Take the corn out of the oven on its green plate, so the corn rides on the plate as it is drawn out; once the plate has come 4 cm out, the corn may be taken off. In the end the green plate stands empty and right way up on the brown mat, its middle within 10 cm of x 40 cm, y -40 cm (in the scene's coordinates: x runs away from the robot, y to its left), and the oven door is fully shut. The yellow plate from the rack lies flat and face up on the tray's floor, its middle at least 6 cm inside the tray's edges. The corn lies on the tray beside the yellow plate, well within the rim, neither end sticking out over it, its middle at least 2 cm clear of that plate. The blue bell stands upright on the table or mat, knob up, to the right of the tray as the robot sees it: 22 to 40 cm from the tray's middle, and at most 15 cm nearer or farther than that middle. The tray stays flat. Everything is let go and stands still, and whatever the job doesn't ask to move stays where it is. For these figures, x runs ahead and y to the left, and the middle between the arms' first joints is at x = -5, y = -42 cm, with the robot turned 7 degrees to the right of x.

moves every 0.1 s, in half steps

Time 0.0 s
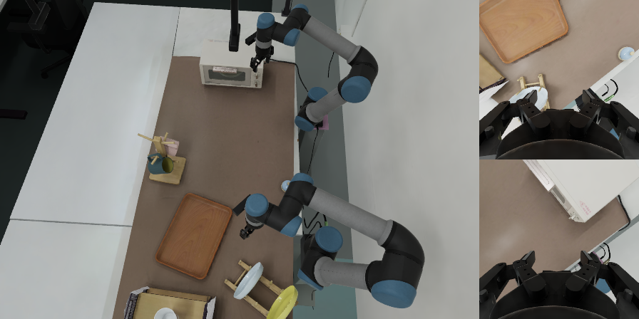C563 R529837553500600499571501570085 L519842343502600500572499569085

R455520517502522500500 L502496472486474499500
R412540534504544502500 L504492444470450500500
R361562555508570501495 L506488411454424499492
R326578567510588501495 L509484391442404498492
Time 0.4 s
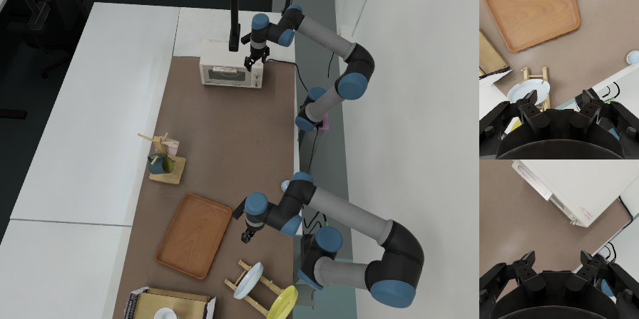C563 R520841556499600501581500558085 L519841338503599491559506580085

R308588574510596501491 L510482381438396498486
R303590577510598501491 L512480379436394498487
R310588572510594501489 L512480379436394498488
R320584570508590501492 L512480381436396498489
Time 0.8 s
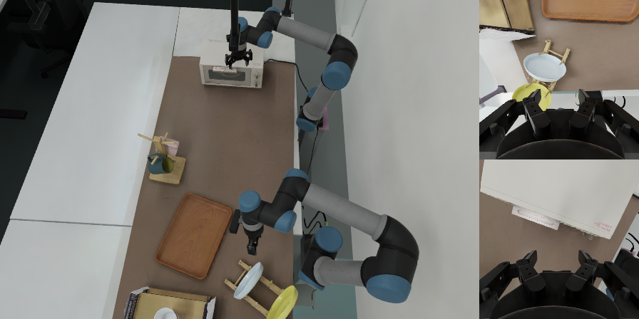C563 R497851566500600505598499522077 L520839324514594469520528594071

R347572558508576501491 L515480383436396498489
R373562548506562502493 L515480383438398498489
R414544532504542502495 L515480385438398498488
R447528519504526500500 L515480385438398498489
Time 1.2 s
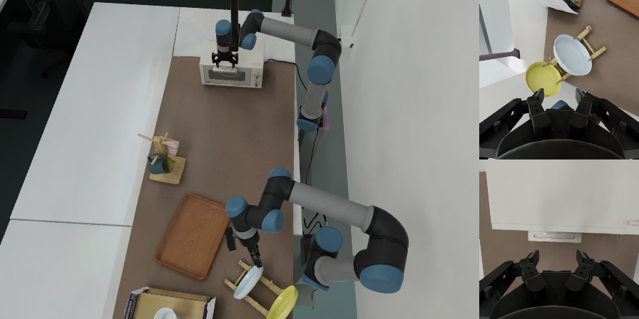C563 R481858572501600508600500494070 L522837310531584455481552583060

R476514508502512500500 L513482391440402498488
R496506500500502500500 L513482395442404498489
R502502498 L512484409450418497490
R504502496 L511488423458430497490
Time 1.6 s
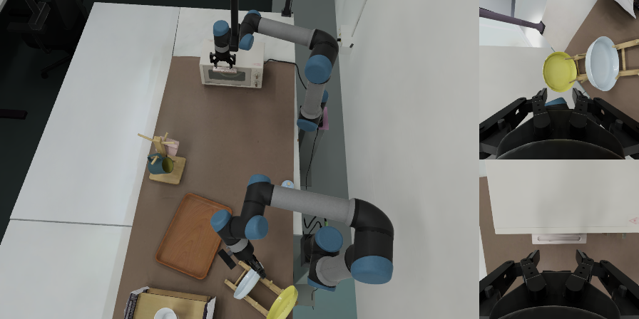C563 R479859573501600508600500491069 L523835298550572453453569556049

R504502498 L507492447472454498494
R504502498 L506496470484474497494
R504502498 L503498484492486499500
R504502498 L501498492496494498500
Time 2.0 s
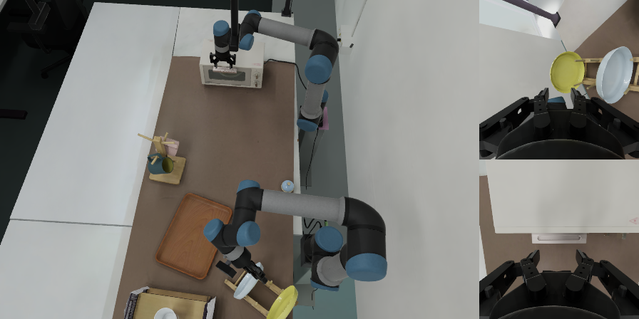C563 R479859572501600508600500492069 L523834293558568455447573542043

R504502498 L502500496
hold
hold
hold
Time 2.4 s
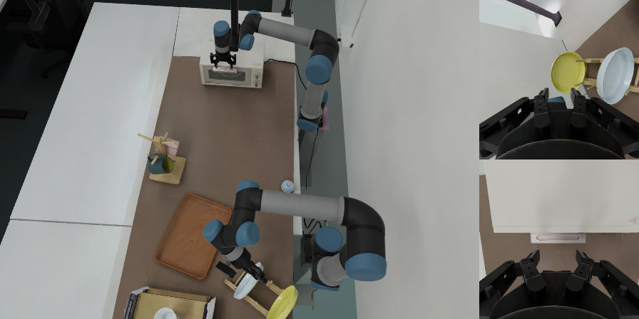C563 R480859572501600508600500492069 L524834293558567455446574541043

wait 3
R501522512482500501500 L528524474493500492500
R502544524464500502500 L559546446489500485500
R504558532450500503500 L583566424482500477491
R504566536444500504500 L600578409480500473491
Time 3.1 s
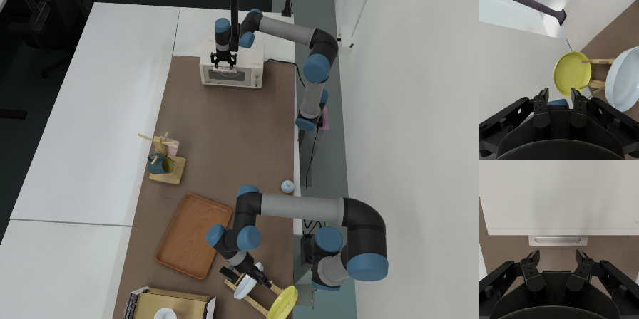C563 R480863574500600496600500492069 L529838288562562452451578538043

R504556530456500503500 L597576414480500475487
R501542522468502502500 L589570420482500477487
R501530512484502501500 L565550444487500485493
R500524504496502498500 L544534463491500491493
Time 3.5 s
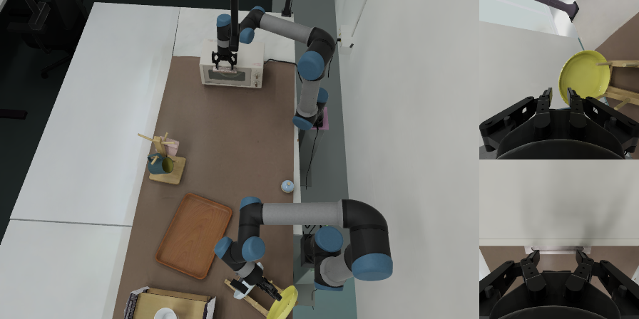C563 R480868577498598482600500492069 L539846278568552448459585532030

R500522494 L521516483
R499522486 L506504496500500500500
R496522462506500498500
R494522438508500497500 L498498502
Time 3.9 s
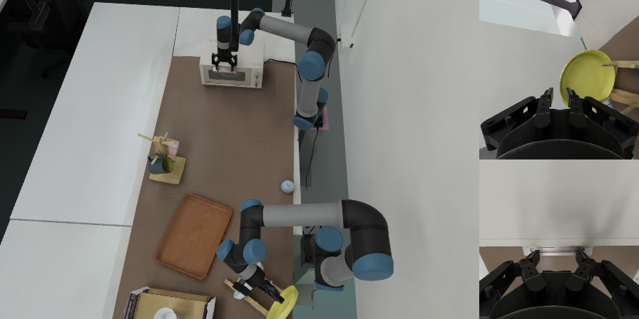C563 R480870575499598483600500492069 L541848277568550447460586531027

R493528422514500497500 L498498502
R494532414518500497500
R495540416524500496500
R495544420530500498500
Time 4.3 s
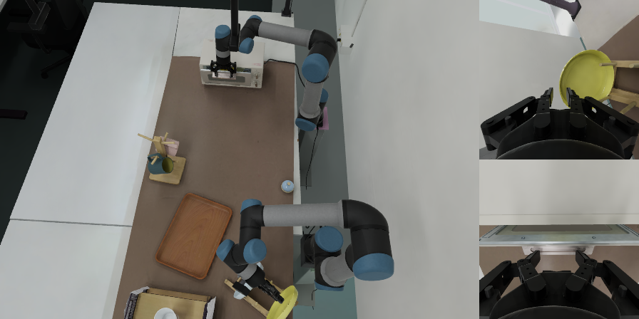C563 R479873566499599490600500492069 L541848277568551447460586531027

R495550424534500498500
R495554428536500498500
R496560434538500496500
R496564438536500496500
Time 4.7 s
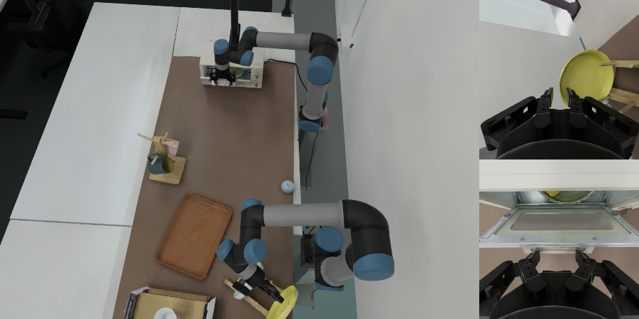C563 R479879557500600504600500492069 L541847277568551448459586531027

R496570442536500496500
R497574446536500496500
R497580452536500496500
R497582456536500496500
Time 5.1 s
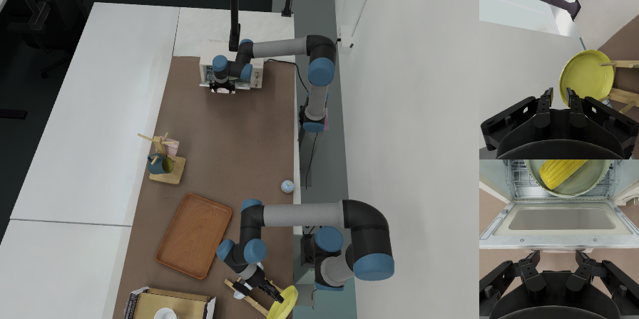C563 R478887550501598519600500492069 L541847277568551448459586531027

R498586464536500496500
R500588468536500496500
R500590476536500496500
R501592482538500496500
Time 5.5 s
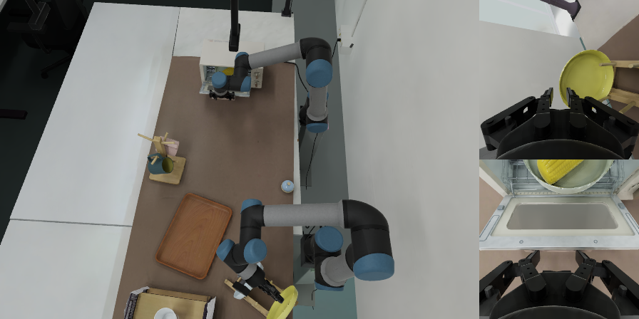C563 R478896545502594533600500492069 L541847277568551448459586531027

R501590488536500496500
R502590494536500496500
R501574492530500496500
R501560488524500496500
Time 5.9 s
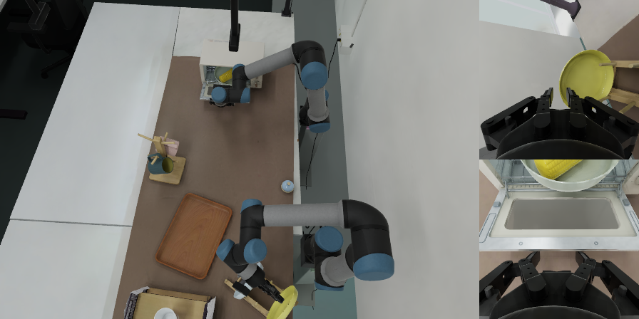C563 R478906544503589545600501492069 L541847277568551448459586531027

R500524464514494493500
R496494442503486492500
R498448442495454478500
R499412450490426467500
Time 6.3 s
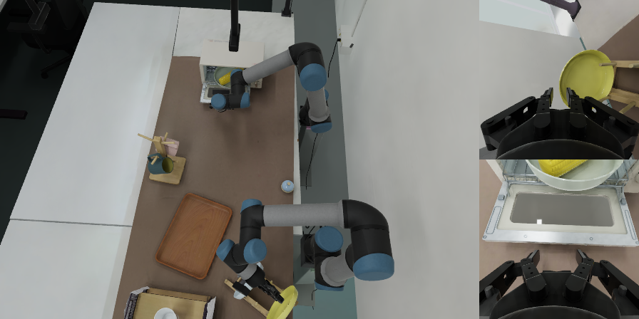C563 R478906538504588548600496499069 L541847277568551448459586531027

R503390484487398455490
R507376514485380447490
R509386548482372445483
R511400571482370443483
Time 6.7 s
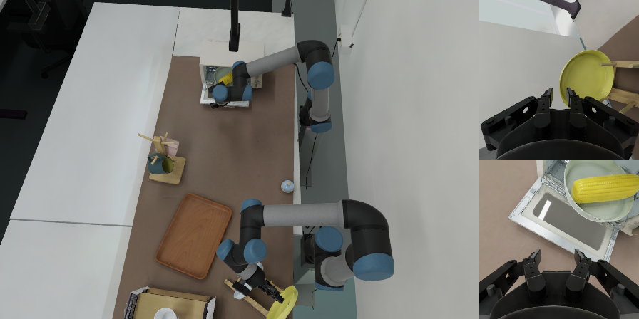C563 R478893539501590543587478544061 L541847277568551448459586531027

R512414589482372445480
R512426597482374445484
R510432598483380449480
R510436594485386451483
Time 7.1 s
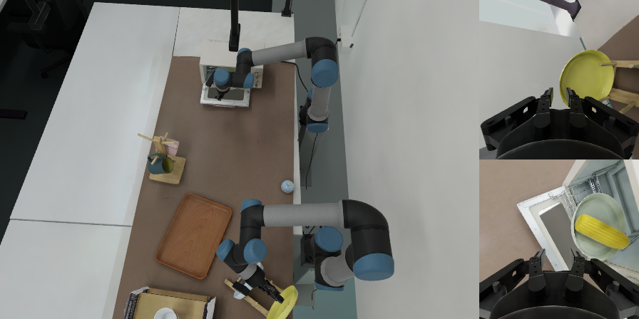C563 R480884549501593537546467582045 L541847277568551448459586531027

R509446580487406459482
R508454566490422467486
R505470542493452478489
R502482524495474488492
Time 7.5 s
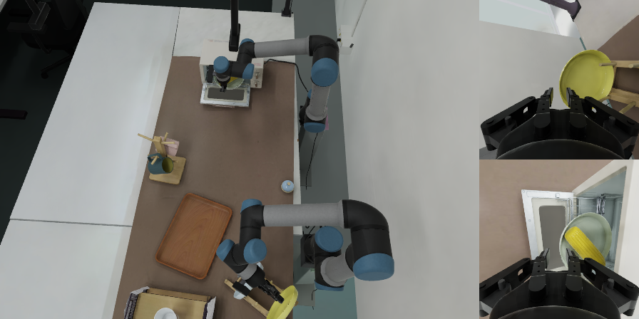C563 R481879557503594533511467594031 L541847277568551448459586531027

R499490510498488496495
R498494504
R498494502
R498496502
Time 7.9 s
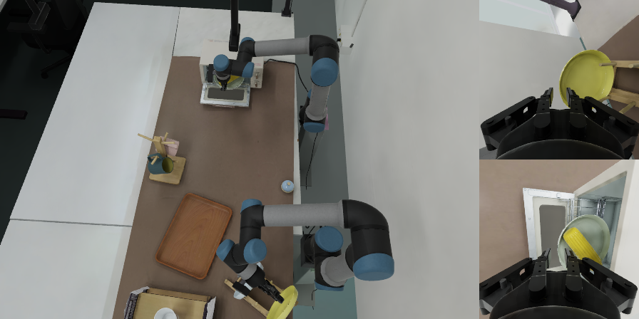C563 R481878558503595532507467594027 L541847277568551448459586531027

R498496502
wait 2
R524508504500478500500 L525518482
R551518507500456500500 L552538463
R571534511500438500500 L563546454
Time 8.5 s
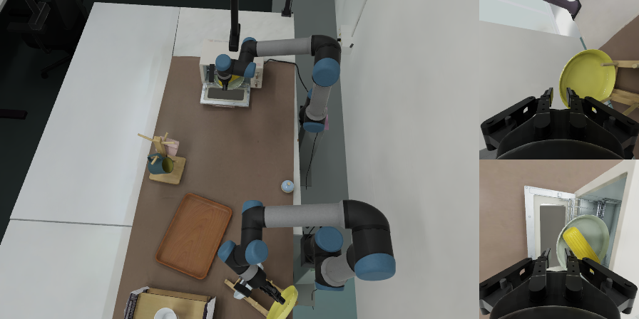C563 R483878558500595533501467595027 L543849275568551447460586531027

R585546515500426500500 L567548450
R569560518500438500500 L552538461
R549572521500456500500 L536526474
R523572521500476498500 L519512487
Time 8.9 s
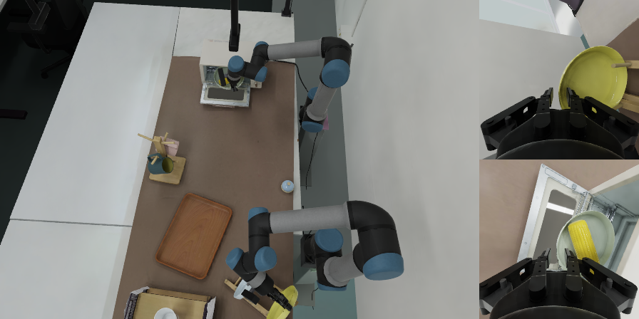C563 R491884561492595531477467592027 L550854271568551447460586531027

R503572520500494498500 L506504496
R497556516 L502500498500498500473
R497542510 L500500498500498500473
R498526506 L500498500500498500473
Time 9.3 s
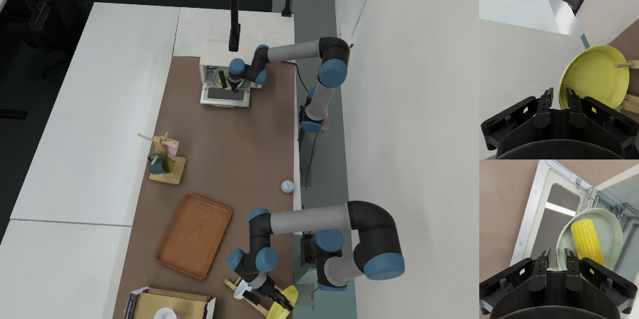C563 R491890563491595531475467591027 L550855270568551448460586531019

R502514500
R502510500500500498473 L498498500500500500489
R504510500500500498473
R504508500500500498473 L500490500
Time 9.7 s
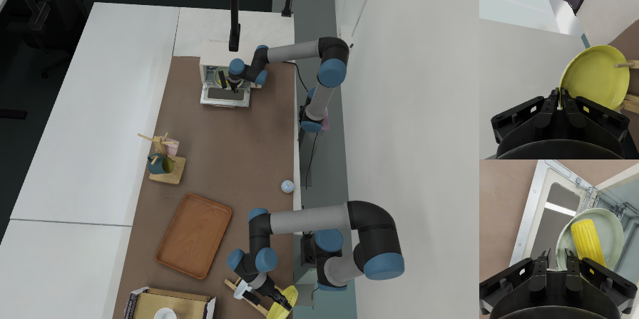C563 R491891563491595531475467591023 L550854270569551448460586531004

R504508500 L502484498
R504508500500500498482 L506450496
R502508498 L511420491
R502502496 L515386487
